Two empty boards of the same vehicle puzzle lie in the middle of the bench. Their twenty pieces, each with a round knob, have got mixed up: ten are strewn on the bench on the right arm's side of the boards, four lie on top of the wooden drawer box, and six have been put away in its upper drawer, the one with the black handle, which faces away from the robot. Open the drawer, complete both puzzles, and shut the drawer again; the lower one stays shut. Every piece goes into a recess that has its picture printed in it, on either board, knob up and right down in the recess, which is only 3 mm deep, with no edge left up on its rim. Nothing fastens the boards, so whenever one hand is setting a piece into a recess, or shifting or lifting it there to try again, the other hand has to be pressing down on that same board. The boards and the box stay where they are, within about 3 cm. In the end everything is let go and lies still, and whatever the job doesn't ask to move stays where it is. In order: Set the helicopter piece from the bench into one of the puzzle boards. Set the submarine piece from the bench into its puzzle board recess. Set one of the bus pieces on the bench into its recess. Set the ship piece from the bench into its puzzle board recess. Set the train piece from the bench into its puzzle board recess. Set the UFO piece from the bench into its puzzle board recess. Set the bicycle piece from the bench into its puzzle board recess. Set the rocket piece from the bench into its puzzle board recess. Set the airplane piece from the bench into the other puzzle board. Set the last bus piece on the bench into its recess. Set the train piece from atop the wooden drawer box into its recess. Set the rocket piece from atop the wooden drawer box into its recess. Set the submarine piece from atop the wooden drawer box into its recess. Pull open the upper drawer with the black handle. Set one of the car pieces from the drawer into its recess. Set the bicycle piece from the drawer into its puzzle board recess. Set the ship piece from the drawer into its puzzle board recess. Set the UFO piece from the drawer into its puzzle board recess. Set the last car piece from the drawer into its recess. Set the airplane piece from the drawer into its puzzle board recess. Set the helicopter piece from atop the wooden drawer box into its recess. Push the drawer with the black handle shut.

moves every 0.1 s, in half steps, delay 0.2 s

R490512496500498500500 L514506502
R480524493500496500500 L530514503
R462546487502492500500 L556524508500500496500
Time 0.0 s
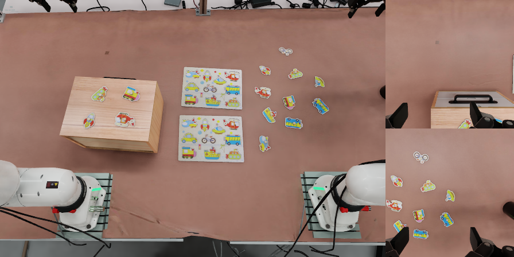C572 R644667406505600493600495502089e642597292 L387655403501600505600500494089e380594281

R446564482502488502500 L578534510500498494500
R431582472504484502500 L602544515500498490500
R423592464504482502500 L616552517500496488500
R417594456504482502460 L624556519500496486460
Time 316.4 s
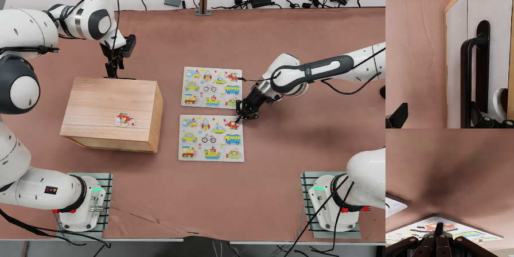C572 R546759342447565446571499429000e666644336 L412731386498593464493464407089e387608309

R484538510
R484538510
R484538510
R484538510 L500498506
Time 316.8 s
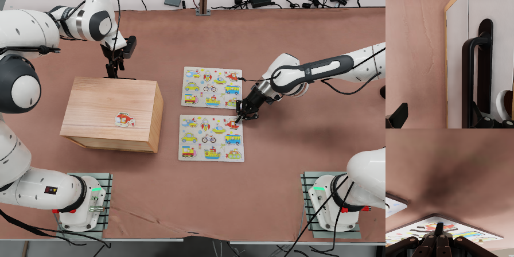C572 R546759342447565446571499429000e666644336 L412732386498593463493463407089e387609310

R484540510 L500498510
R484540510 L501498522
R484540510 L503498534504500500500
R484540510 L504496556506500500500
R484540510 L506496580508500500500
R484540510 L507494604512500500500
R484540510 L507494620514500500500
R484540510 L507496604512500500500
R484540510 L507496608512500502500
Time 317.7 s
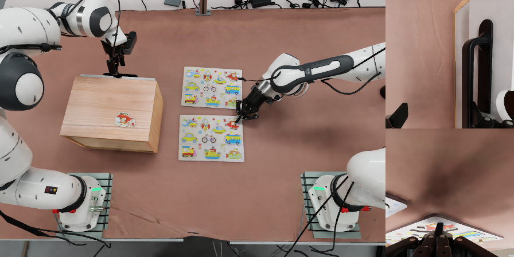C572 R546759342447565446571499429000e666644336 L412731394499594467493467406089e387611313

R484540510 L505496610512500502500
R484540510 L505496596510500502500
R484540510 L505496602510500502500
R484540510 L505496606510500502500
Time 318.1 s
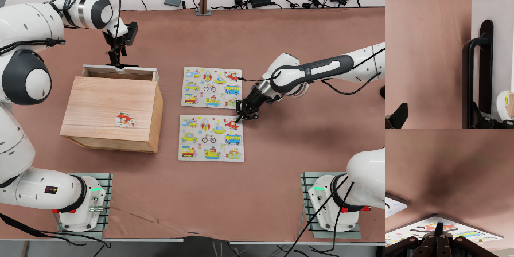C572 R546759342447565446571499429000e666644336 L413731407500596473493473404089e388616318

R484540510 L503496594508500504500
R484540510 L505496600510500504500
R484540510 L503496602510500504500
R484540510 L503496594510500504500
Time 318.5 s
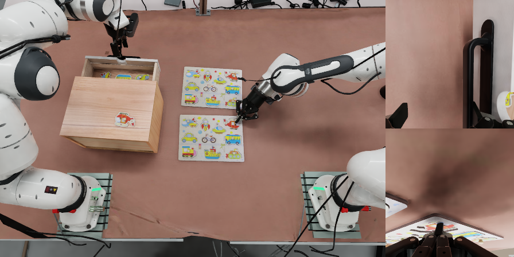C572 R546759342447565446571499429000e666644336 L414730418500597476493477403089e388622324

R484540510 L504496588510500504500
R484540510 L502496578508500504500
R484540510 L502498570508502504500
R484540510 L500498558506502504500
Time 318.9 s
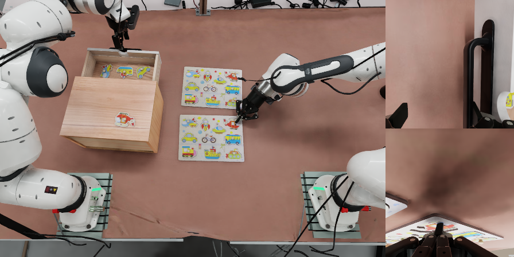C572 R546759342447565446571499429000e666644336 L415730428501598481494481402089e389629328

R484540510 L501498552506502506500
R484540510 L501498544504502506500
R484540510 L499498542504502506500
R484540510 L499498540506502506500
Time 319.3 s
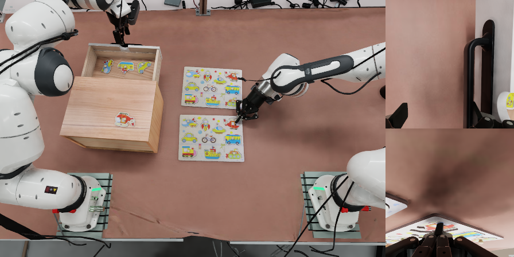C572 R546759342447565446571499429000e666644336 L415730433502598482494482402089e389633331

R484540510 L499498534506502506500
R484540510 L499498532504502506500
R484540510 L499500532504502508500
R484540510 L499500528504502508500
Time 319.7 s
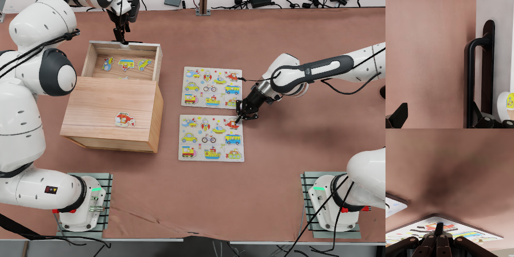C572 R546759342447565446571499429000e666644336 L415730436502599483494484402089e390636333

R484540510 L499500524504502508500
R484540510 L497500520504502508500
R484540510 L498500516502502506500
R484540510 L498500516504502506500
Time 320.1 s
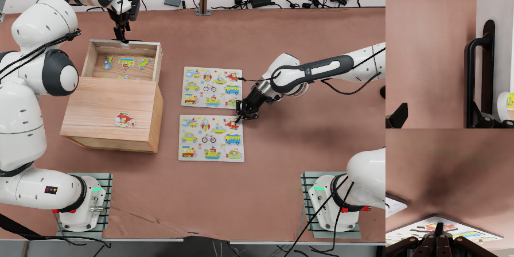C572 R546759342447565446571499429000e666644336 L415730438502599484494484401089e390638333

R484540510 L498500516504502506500
R484540510 L498500516504502506500
R484540510 L498500516504502506500
R484540510 L498484512504502506500
R484540510 L498470506504502506500
R484540510 L498440508504502506500
R484540510 L498410510504502506500
R484540510 L492380492508502506500
R484540510 L487362472510502504500
R484540510 L480380435508502504500
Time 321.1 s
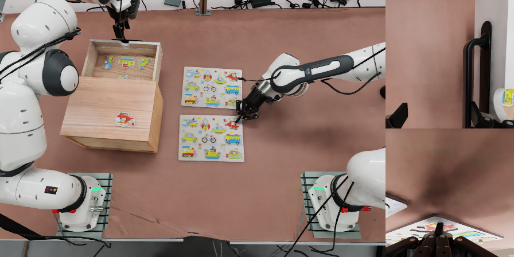C572 R546759342447565446571499429000e666644336 L415724440501599486494486401089e390635332

R484540510 L471406403506500504500
R484540510 L467438389
R484540510 L463454379504500504500
R484538510 L464460373504500502500
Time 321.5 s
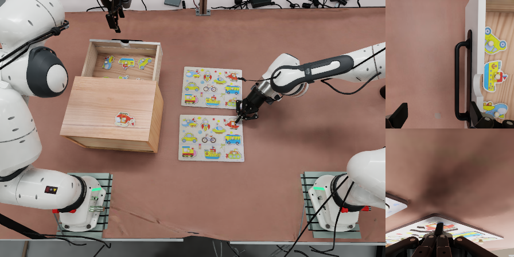C572 R546759342447565446571499429000e666644336 L413708435501600492493492401089e388624324

R484538510 L467462379
R484538510 L467460377504500500500
R484538510 L471458379506500500500
R484538510 L475460387506500498500
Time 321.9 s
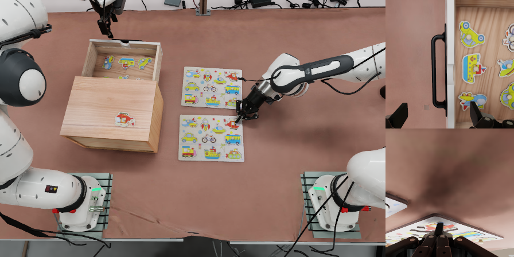C572 R546759342447565446571499429000e666644336 L408702423499600494493494400089e386610311

R484538510 L483470405
R484538510 L486474416504500498500
R484538510 L490478428
R484538510 L492480434
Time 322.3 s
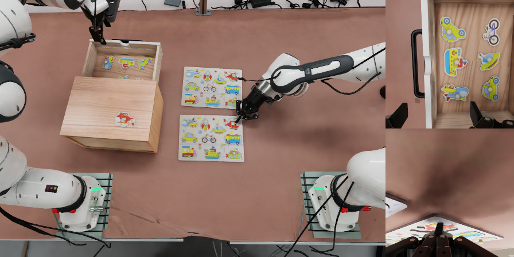C572 R546759342447565446571499429000e666644336 L405698413498600497493497400089e384602300

R484538510 L492482440502498496500
R484538510 L495484452
R484538510 L495486456
R484538510 L497486458
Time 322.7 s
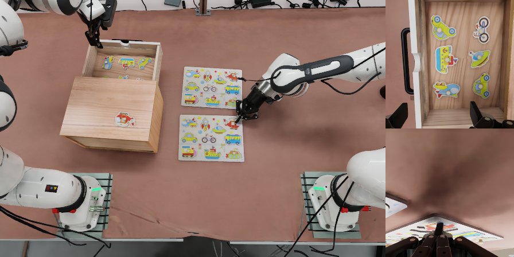C572 R546759342447565446571499429000e666644336 L404696407498600498493498400089e383599294

R484538510 L497486458502498494500
R484538510 L497484458502498494500
R484538510 L497484458502498494500
R484538510 L497484458
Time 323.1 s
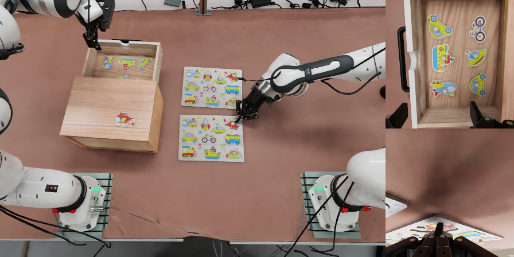C572 R546759342447565446571499429000e666644336 L403695405498600499493499400089e383597291

R484538510 L499486464
R484538510 L501490468
R484538510 L503492472
R484538510 L503494474
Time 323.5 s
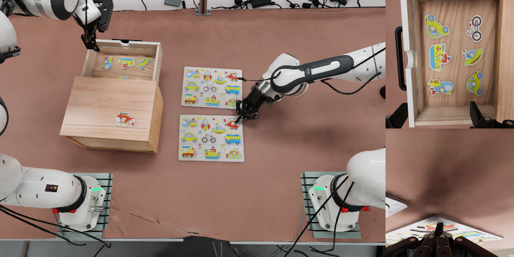C572 R546759342447565446571499429000e666644336 L402694403498600500493500400089e383596288

R484538510 L503494476
R484538510 L503492476
R484538510 L503492476
R484538510 L503492476
R484538510 L503492476
R484538510 L501492478
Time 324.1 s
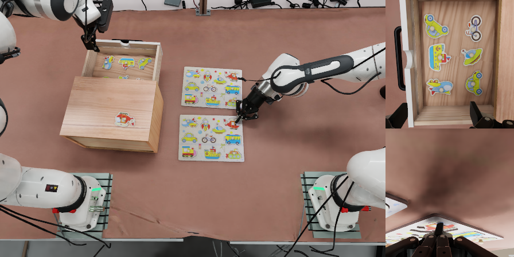C572 R546759342447565446571499429000e666644336 L402694403498600500493500400089e383596288

R484538510 L500492484
R484538510 L500494490
R484538510
R484538510
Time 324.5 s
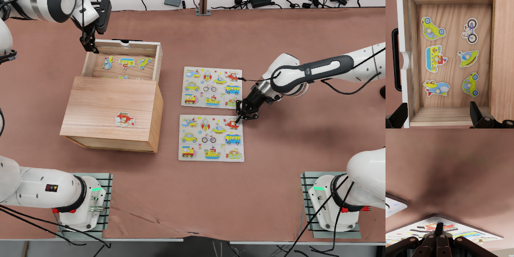C572 R546759342447565446571499429000e666644336 L402693400500600500493500400089e382595285

R484538510 L502504506
R484538510 L502504506
R484538510 L502504506
R484538510 L502504506
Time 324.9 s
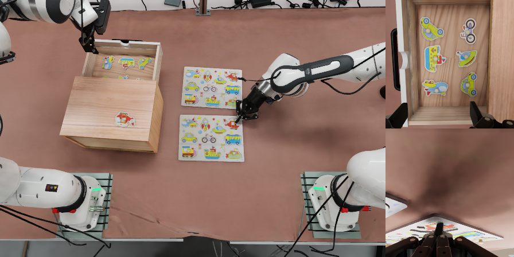C572 R546759342447565446571499429000e666644336 L402693399500600500493500400089e382595284

R484538510 L502504506
R484538510 L502504506
R484538510 L502504506
R484538510 L502504506
R484540510 L502504506
R484540510 L502504506
R484540510 L502504506
R484540510 L502506504500494500500
R484540510 L500506502500488502500
R484540510 L496506496500476502500
R484540510 L494508492500464504500
R484540510 L492510488500454506500
R484540510 L488512484500446506500
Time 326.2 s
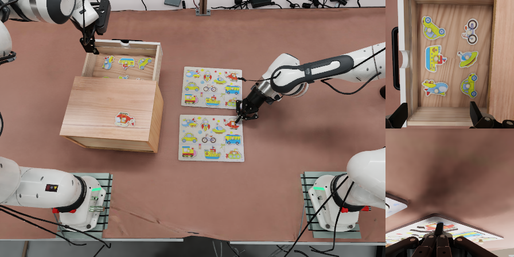C572 R546759342447565446571499429000e666644336 L402693399500600500498500400089e382595284

R484540510 L487512482500444508460
R484540510 L485512480500442510460
R484540510 L481512479500442512460
R484540510 L479512477500442512460
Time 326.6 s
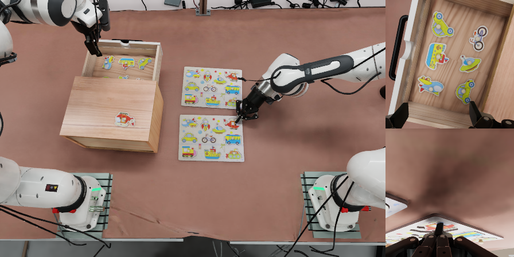C572 R546759342447565446571499429000e666644336 L402696397500600498526498403070e382595284

R484540510 L479512477500442512476
R484540510 L479512479500442512484
R484540510 L479512479498442512500
R484540510 L477512481498442514500
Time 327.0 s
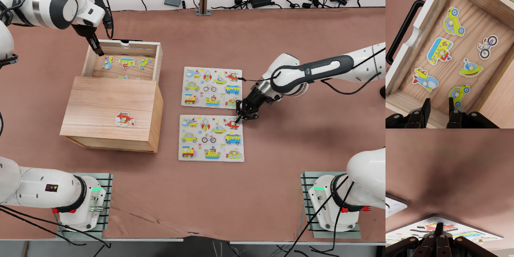C572 R546759342447565446571499429000e666644336 L401698395499600496552497414030e382595284

R484540510 L477514481498442514500
R484540510 L476516483496442514500
R484540510 L478520483494442512500
R484540510 L480522485494442512500
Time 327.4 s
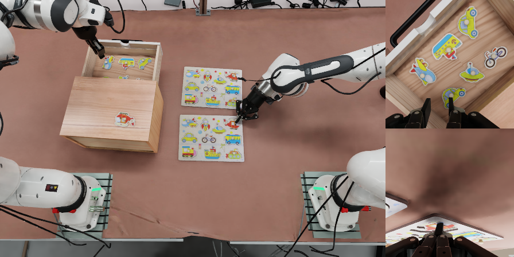C572 R546759342447565446571499429000e666644336 L400701393498600494574498432030e382595285

R484540510 L482522487494442512500
R484540510 L484522488492440510500
R484540510 L487544482494454510500
R484540510 L489564478494468508500
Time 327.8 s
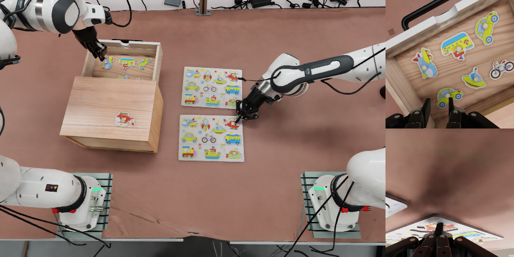C572 R546759342447565446571499429000e666644336 L398704392498600491589498455030e382596286

R484540510 L493572478496478506500
R484540510 L495568472498486506500
R484540510 L495556468500490504500
R484540510 L495542466502492504500
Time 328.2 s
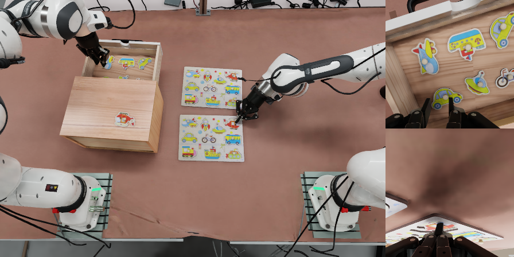C572 R546759342447565446571499429000e666644336 L397714389498599488594498466030e382597289

R484540510 L497528468502492504500
R484540510 L497514474502492504500
R484540510 L499508478502494504500
R484540510 L499506482502494504500
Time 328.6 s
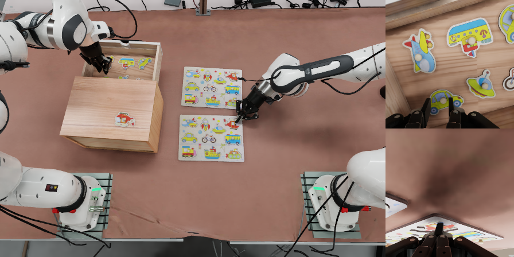C572 R546759342447565446571499429000e666644336 L397720386498599488594498467030e382597290

R484540510 L499506482502494504500
R484540510 L499508480502494504500
R484540510 L499506482502494504500
R484540510 L498508484502494504500
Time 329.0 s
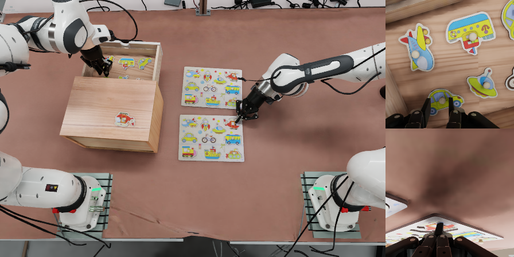C572 R546759342447565446571499429000e666644336 L397723385498599488594498467030e382597290

R484540510 L498506488502494504500
R484540510 L500504490502494504500
R484540510 L500500492502494504500
R484540510 L500498494502494504500
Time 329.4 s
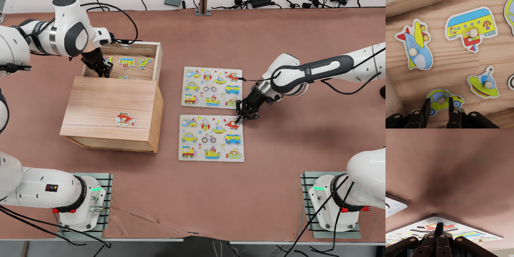C572 R546759342447565446571499429000e666644336 L397725383498599488594498467030e382597290

R484540510 L500496494502494504500
R484540510 L500496494502494504500
R484540510 L500496494502496504500
R484540510 L498496494
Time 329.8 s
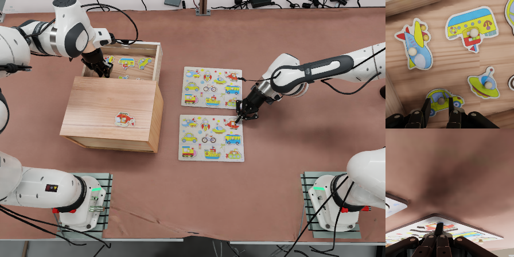C572 R546759342447565446571499429000e666644336 L397725383498599488595498468030e382597290

R484540510 L496496494
R484540510 L496496494
R484540510 L496496494
R484540510 L498494494
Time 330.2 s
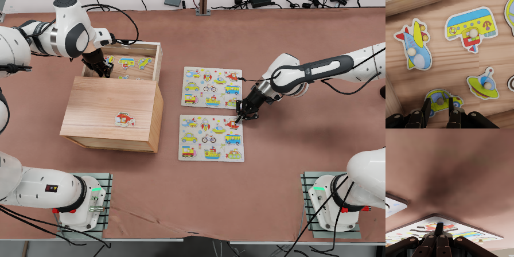C572 R546759342447565446571499429000e666644336 L397725383498599488595498468030e382597290

R484540510 L496494494
R484540510 L496492496
R484540510 L494492496
R484540510 L494492496
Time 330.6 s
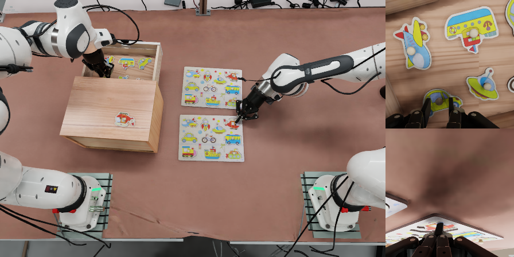C572 R546759342447565446571499429000e666644336 L398725383498599488595499469030e383597290

R484540510 L494492496
R484540510 L494492496
R484540510 L494492496
R484540510 L494492496
R484540510 L494494498
R484540510 L496496498
R484540510
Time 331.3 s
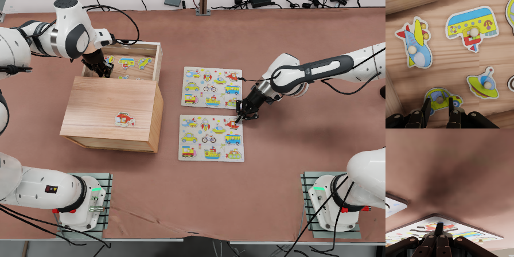C572 R546759342447565446571499429000e666644336 L397724383497599489595500469030e383597289

R484540510
R484540510
R484538510
R484538510 L500510498
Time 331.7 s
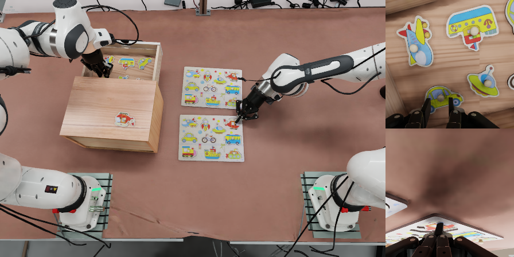C572 R546759342447565446571499429000e666644336 L397724382496599489595500469030e383596288

R484538510 L500516494
R484538510 L500522494
R484538510 L500524498
R484538510 L500524500
R484538510 L500522504
R484538510 L500522506
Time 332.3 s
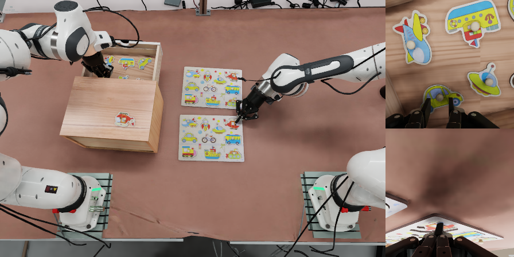C572 R546759342447565446571499429000e666644336 L397726381496599489595500469030e383596288

R484538510 L502522508
R484538510 L502522510
R484538510 L502522510
R484538510 L502520510
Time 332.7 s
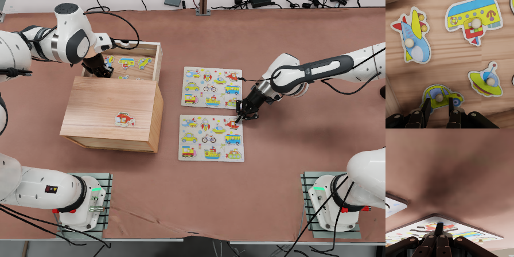C572 R546759342447565446571499429000e666644336 L396727380496599489595500469030e383596288

R484538510 L502520510
R484538510 L502520512
R484538510 L502518512
R484538510 L502518512
R484538510 L502518512
R484538510 L502518512
R484538510 L502518512
R484538510 L502516512
R484538510 L502512510
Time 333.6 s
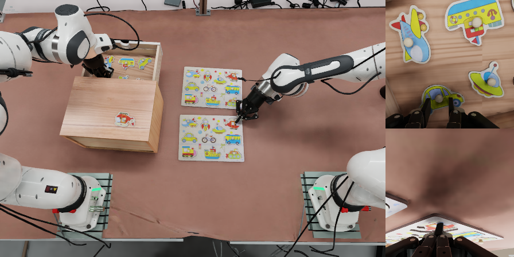C572 R546759342447565446571499429000e666644336 L396728380496599489595500469030e383596288

R484538510 L502504510
R484538510 L502502508
R484538510 L502502508
R484538510 L502502506
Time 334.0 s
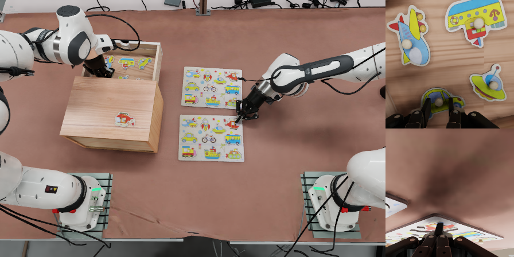C572 R546759342447565446571499429000e666644336 L396730381496599489595500469030e383597290

R484538510 L502502504
R484538510 L502502502
R484538510
R484538510
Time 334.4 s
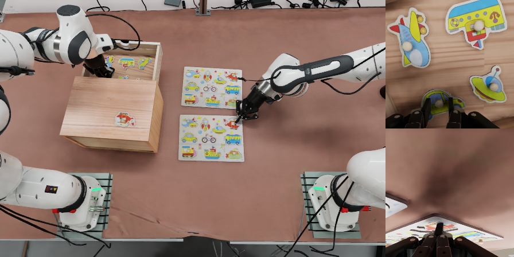C572 R546759342447565446571499429000e666644336 L397730382496599489595500469030e383597290

R484538510
R484538510
R484538510 L500502500498500500471
R484538510 L500502498498500500471
R484538510 L500502498498500500472
R484538510 L500504494498500500488
R484538510 L500504494498500500488
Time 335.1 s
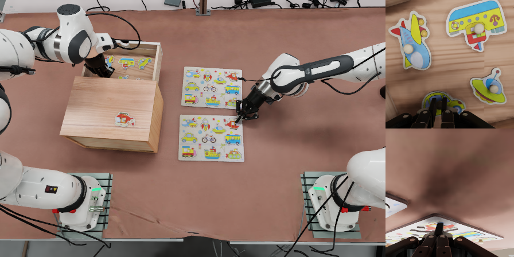C572 R546759342447565446571499429000e666644336 L397730382496599489595500469013e383597291

R484538510 L500504494498500500489
R484538510 L500504494
R484538510 L500504494
R484538510 L500504494
R484538510 L500504494
R484538510 L500504494
R484538510 L500504494
R484538510 L500504494
R484538510 L500504494
R484538510 L500504494
R484538510 L500504494
R484538510 L500504494
R484538510 L500504494
R484538510 L500488500
R484538510 L500474504
R484538510 L501452526
R484538510 L503430546
R484538510 L503398550
R484538510 L503378546
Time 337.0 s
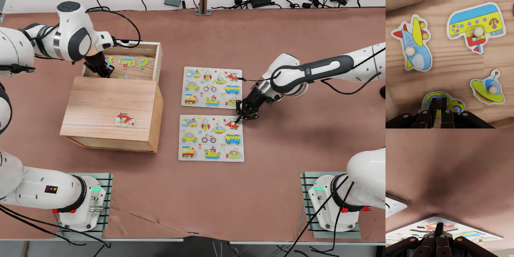C572 R546759342447565446571499429000e666644336 L397726385496599489595500469013e383598291

R484538510 L513366522
R484538510 L526360499
R484538510 L555382462
R484538510 L580404432
